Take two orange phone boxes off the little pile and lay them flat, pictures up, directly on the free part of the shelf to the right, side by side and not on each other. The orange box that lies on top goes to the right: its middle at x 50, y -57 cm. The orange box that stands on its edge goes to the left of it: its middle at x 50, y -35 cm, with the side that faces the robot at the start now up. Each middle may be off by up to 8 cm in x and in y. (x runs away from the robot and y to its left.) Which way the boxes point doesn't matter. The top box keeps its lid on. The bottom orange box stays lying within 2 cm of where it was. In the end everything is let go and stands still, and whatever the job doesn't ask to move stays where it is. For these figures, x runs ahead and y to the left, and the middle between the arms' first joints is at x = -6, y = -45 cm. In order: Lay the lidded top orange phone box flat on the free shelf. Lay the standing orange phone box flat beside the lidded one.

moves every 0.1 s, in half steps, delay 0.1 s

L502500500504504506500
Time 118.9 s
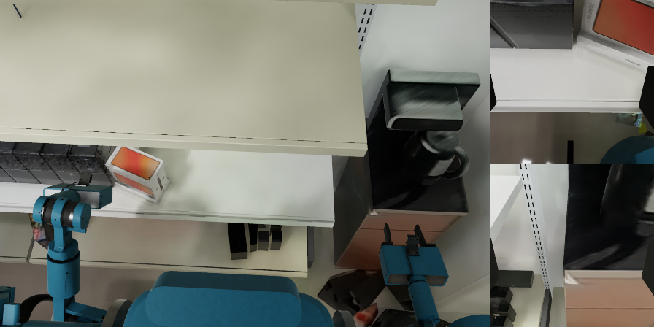C561 R598786357504536593600499497073e597768211 L392787384504584554600500494072e394779292

L504504496508510508500
L508508492515520519500
L510510490523528529500
L513514483528536537500
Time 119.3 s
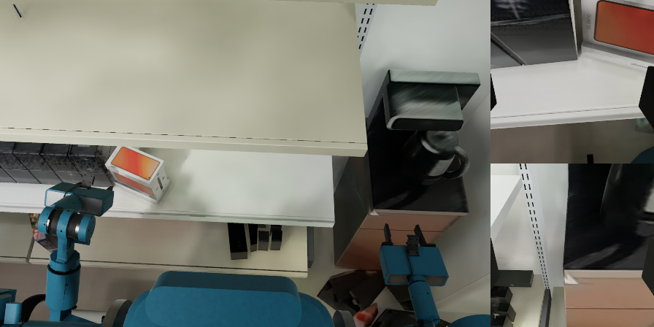C561 R598786357504536593600498497073e597768211 L393786384500577564598513483072e390780283

L515514481532542543500
L515518479532542543500
L513518479532542541500
L515518479530542541500
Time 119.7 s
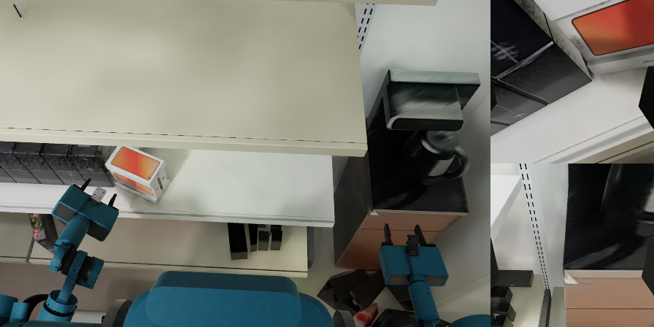C561 R598786357504536593600498497073e597768211 L396786383502557582578551463072e377779257

L513518479530540543500
L513518481532542543500
L513520481532542543500
L511518483532540543500
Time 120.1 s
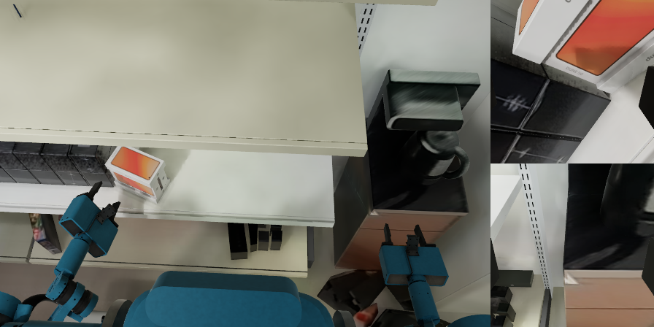C561 R598786357504536593600498497073e597768211 L401787380516535592541583461072e362772241

L511516483532540543500
L509516488530536537500
L508514492525532531500
L506510496515520521500
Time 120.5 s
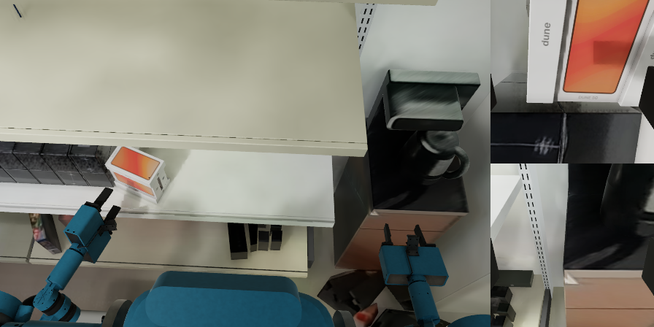C561 R598786357504536593600498497073e597768211 L404789377536520591502598478072e359769234

L502508500509510512500
L502506500504506504500
L498504500
hold
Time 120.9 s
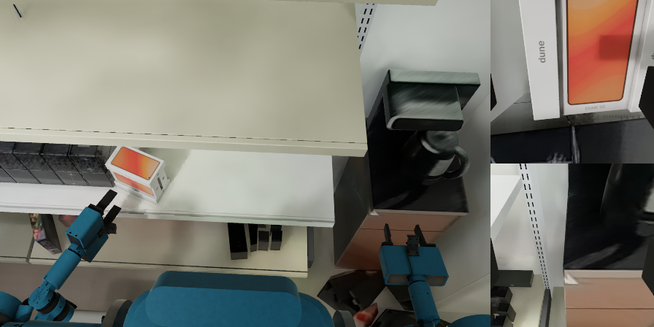C561 R598786357504536593600498497073e597768211 L405790377541517589491599485072e360770235

L500502498
L500502496
L500502498
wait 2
L504498510502500498473
L509496522506500496473
L516490541514498493485
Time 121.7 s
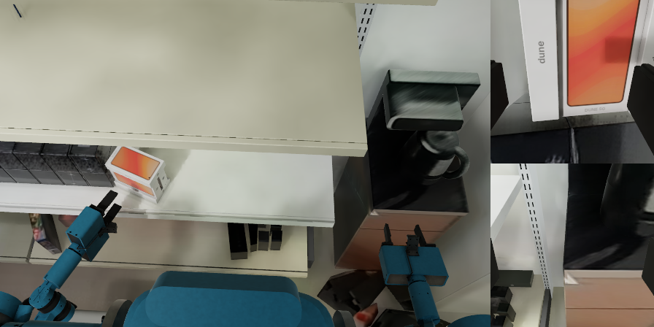C561 R598786357504536593600498497073e597768211 L406791379542516590493599486055e362771236

L523486555518498491500
L522486553516498491500
L518490547512498495500
L514494533508500498500
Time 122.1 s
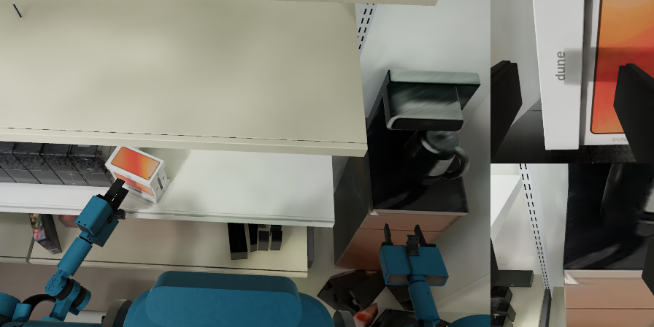C561 R598786357504536593600498497073e597768211 L410788389541503591498600497046e375777244

L509496522
L507498518
L509498516
L504500510
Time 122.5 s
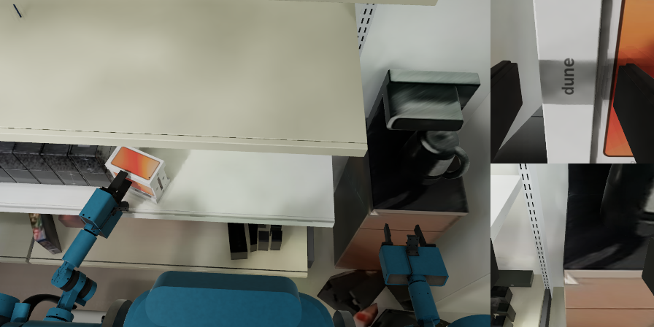C561 R598786357504536593600498497073e597768211 L412787394541500591499600500046e379779249

hold
hold
hold
L502500502
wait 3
L500500502500500498460
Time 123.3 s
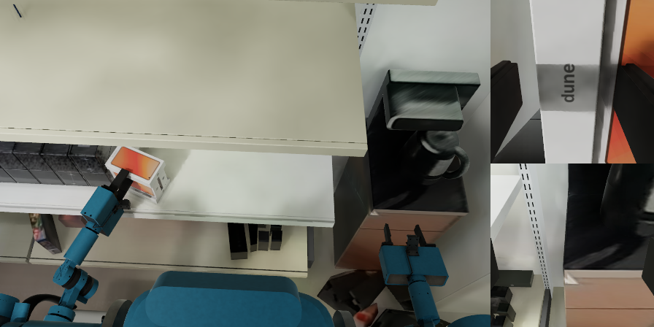C561 R598786357504536593600498497073e597768211 L412787395542500591499600500046e379779250

L500500502500500498460
L500500500500500500467
L500500500500500500473
L500500500500500500473
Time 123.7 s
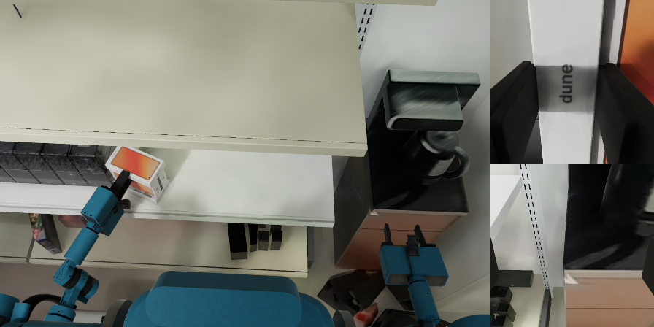C561 R598786357504536593600498497073e597768211 L412787395541500591499600500027e379779250

L500500500500500500473
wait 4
L500488498
L498476496
L508472494
L516474491
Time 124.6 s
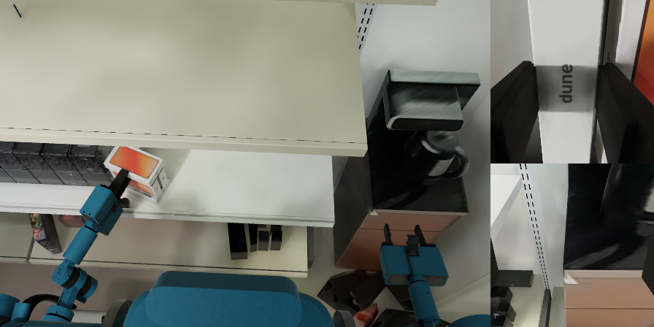C561 R598786357504536593600498497073e597768211 L412784395541501591499600500027e378779250

L548478494496500502490
L578482498492502504490
L610486499492504504490
L626492500490504504490
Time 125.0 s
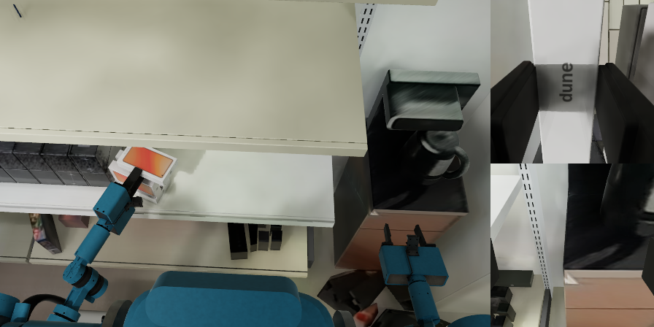C561 R598786357504536593600498497073e597768211 L425781394541506591496600495027e377779251

L632500502490504502490
L630508502490504504490
L628518502490502504490
L630526502490504504490
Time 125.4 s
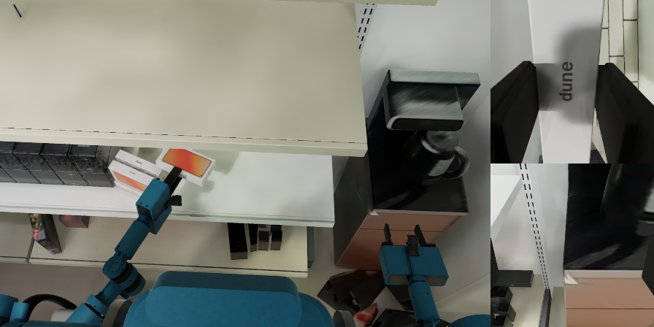C561 R598786357504536593600498497073e597768211 L452783394542515590493599487027e383780261

L626534502488504505490
L624534504490502504490
L624536504490502504490
L624538502488502505490e578488546
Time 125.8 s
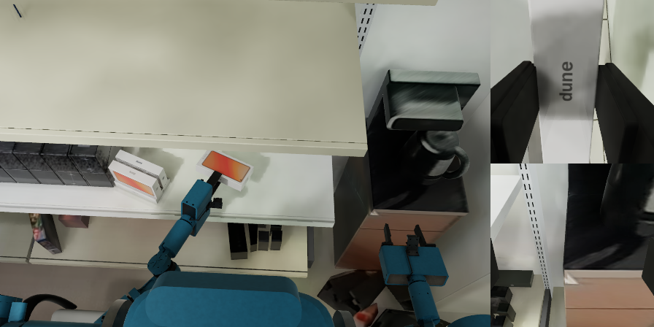C561 R598786357504536593600498497073e597768211 L479792395542524587488597479027e401780269

L626532502488502505490e571484559
L626530504490504506490
L616528505492504504490
L608526503492502502490e561470563
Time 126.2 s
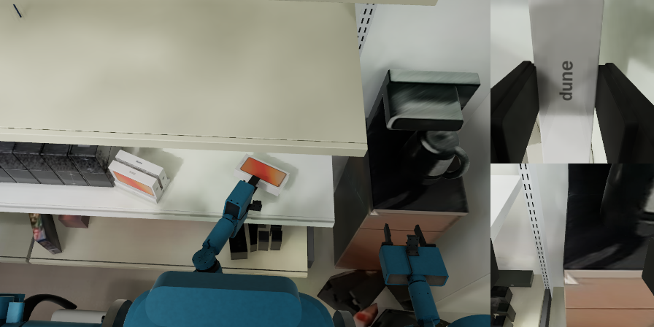C561 R598786357504536593600498497073e597768211 L505800396542534584484594470027e418777280

L574524503494502502490e529478563
L544520504
L518522503
L504518500
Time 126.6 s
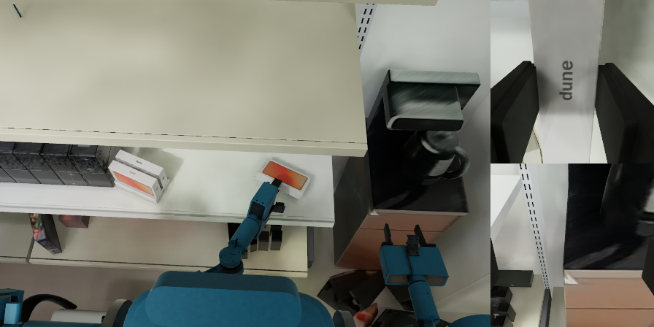C561 R598786357504536593600498497073e597768211 L519806396543537582482593467027e425772289

L500510500500500500540e487498525
L500502500498500500540e487498523
L500498502500500502533
L500498500500500500517
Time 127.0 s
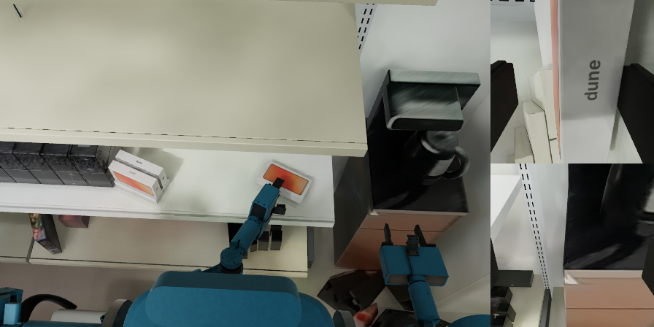C561 R598786357504536593600498497073e597768211 L520808396543538582482593467058e424772292

hold
hold
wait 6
L496500490
L489500480
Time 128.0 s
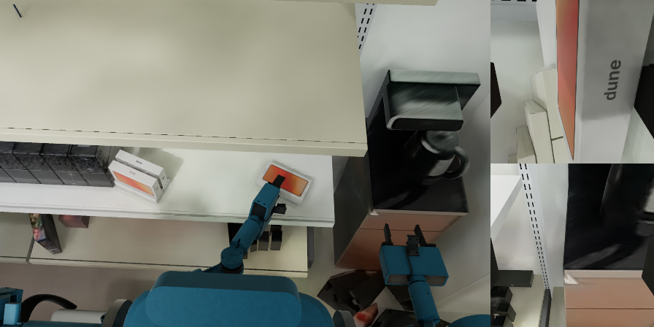C561 R598786357504536593600498497073e597768211 L520807396544537582483593467068e424772292

L483494481502494496500
L481488487504488492500e478506505
L466484494505472480500e484504507
L448480500509460468500
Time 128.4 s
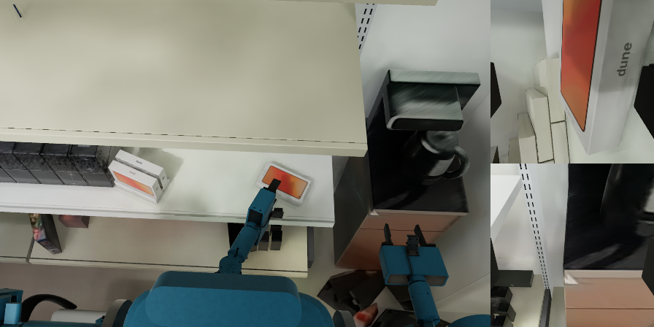C561 R598786357504536593600498497073e597768211 L515805393538533586492594467068e422774290

L438484499508456462479
L428488499504450458479
L422490500502450456491
L420490502500452456500e514494505
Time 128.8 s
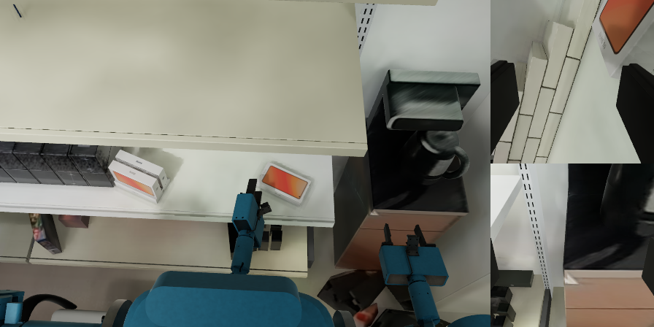C561 R598786357504536593600498497073e597768211 L501801393513520597533592477049e424773286

L416490502498454456500e509494512
L416488502498456454500
L412494498496454454500
L412494496494454454500
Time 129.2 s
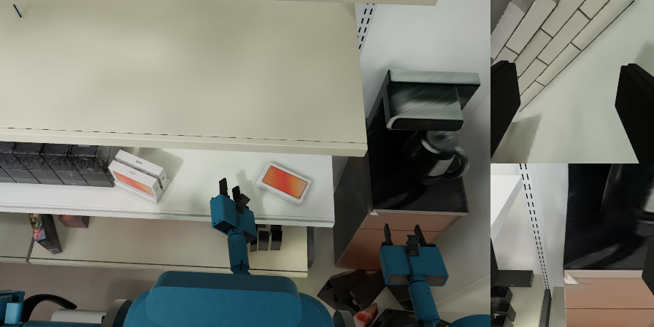C561 R598786357504536593600498497073e597768211 L481799394484523596568573494048e427772286

L414494494496452454500e503496516
L416494492498450454500e499494530
L424488492500448456500
L427490489500446458500
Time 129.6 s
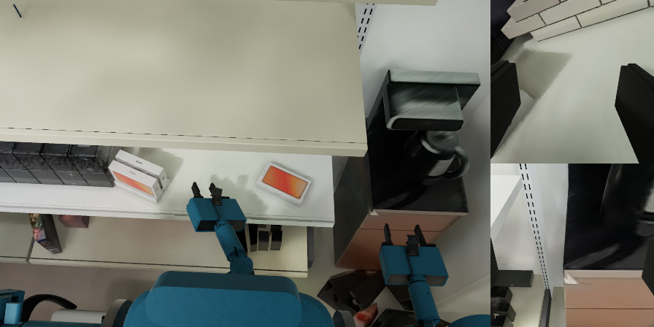C561 R598786357504536593600498497073e597768211 L462798391459536584587544523048e428771289

L439488489504444462500
L445486487504440464500
L453484490504440466500
L459486490507440468500
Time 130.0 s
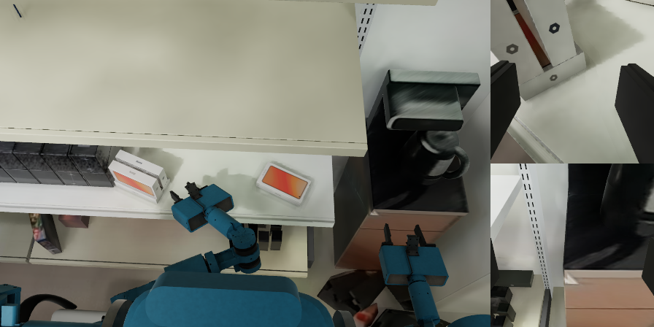C561 R598786357504536593600498497073e597768211 L447797387439551560576517563048e430766303

L468486491507446474500
L474486493503450478500
L480490499501466486500
L484492505504482492500
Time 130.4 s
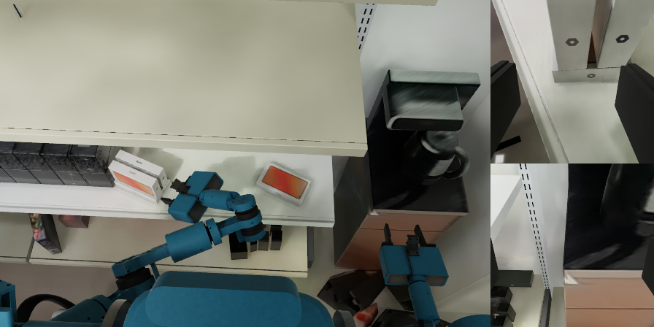C561 R598786357504536593600498497073e597768211 L440794385431563536547502588048e430757318

L480498505502492496500
L474500511e467498524
L484500507e475496521
L494496504
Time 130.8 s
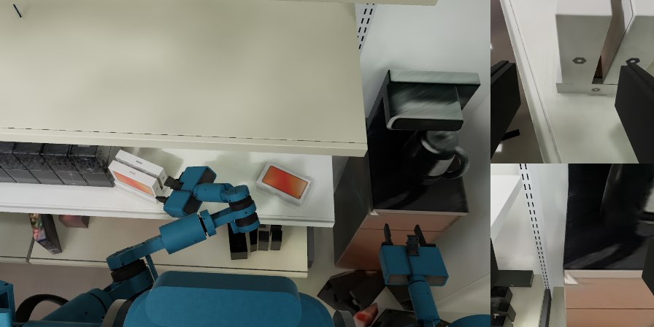C561 R598786357504536593600498497073e597768211 L436794386430564532541500591048e428756322

hold
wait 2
L494500502
L488500507
L484502507
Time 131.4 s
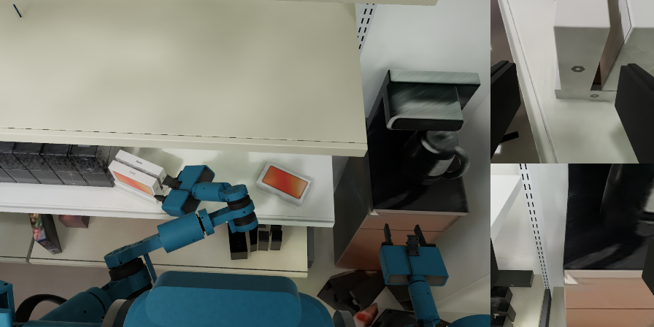C561 R598786357504536593600498497073e597768211 L435794387430564532541500591048e426756323

L484500507e477496517
L484500507e475494521
L482498511
L488500507500500500486
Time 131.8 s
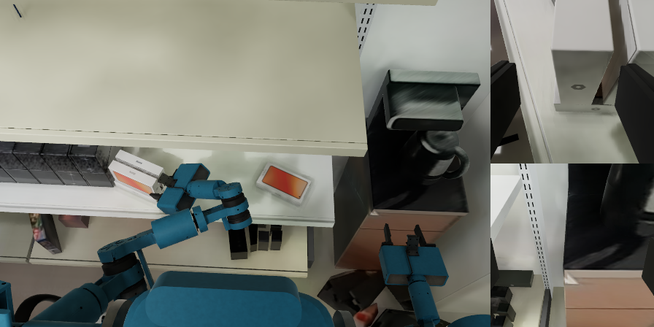C561 R598786357504536593600498497073e597768211 L432794388430564532542500591048e422756326

L494500502500500500486
L490500502500500500495
L486500505e479494517
L482498509e473492521
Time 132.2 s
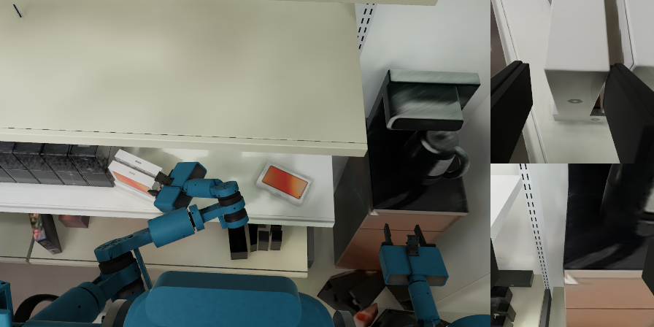C561 R598786357504536593600498497073e597768211 L430794389430564532542500591036e420756327

L477492513
L480496509
L484496507
L490496504500500500464
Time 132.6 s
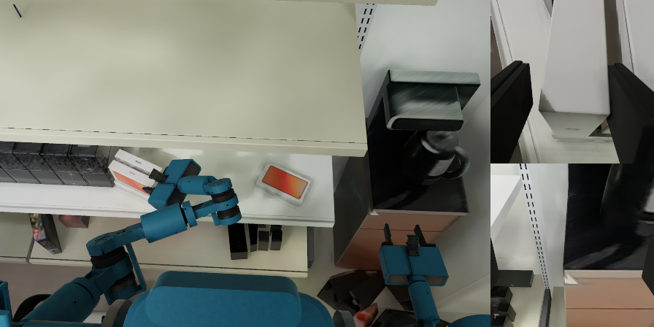C561 R598786357504536593600498497073e597768211 L426793391430564532542500591035e415755330

L496500502500500500464
L500500500500500500472
L500500500500500500472
L500500500500500500472
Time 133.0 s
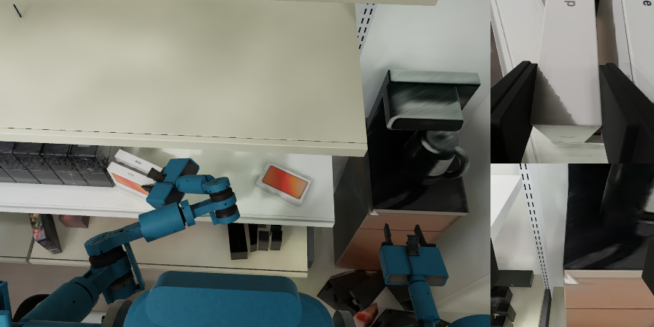C561 R598786357504536593600498497073e597768211 L425793391430564532542500591028e414755330

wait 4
L502490494
L501480488
L509470478498508508490
L515462467499514518490
